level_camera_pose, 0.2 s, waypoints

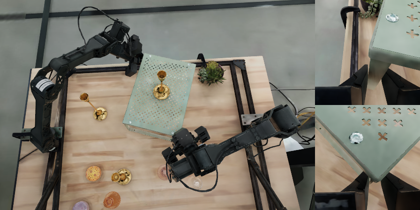R 80 853 144, -33 76 56, 84 -3 54, 13. L -58 860 492, 78 63 -3, -1 -3 -100, 16. Camera 995, 0 95 31, 100 0 0
R520713286467576556584497554013 L486715373578563497499497400016

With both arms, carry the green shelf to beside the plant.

R522713286465576554583498556000 L485715372578562500502497400000
